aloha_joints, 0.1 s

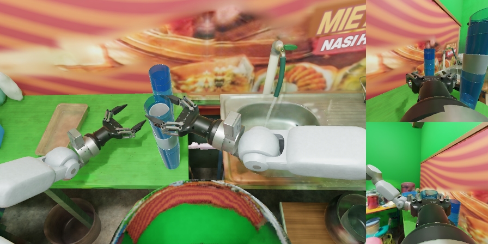R joints -150 -47 97 120 82 16 15, 464 126 342, 47 88 -1, 88 -47 4, 72. L joints 155 20 -73 -92 -86 -38 16, 587 230 156, 74 -67 -8, -67 -74 0, 101. Camera -7 -1 936, 57 7 -82, 3 -100 -6
[2.710, 0.341, -1.282, -1.610, -1.509, -0.668, 0.279, 0.99, -2.623, -0.825, 1.691, 2.101, 1.426, 0.288, 0.255, 0.71]

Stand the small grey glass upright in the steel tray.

[2.697, 0.324, -1.278, -1.635, -1.465, -0.667, 0.240, 0.60, -2.609, -0.821, 1.702, 2.104, 1.446, 0.273, 0.248, 0.54]
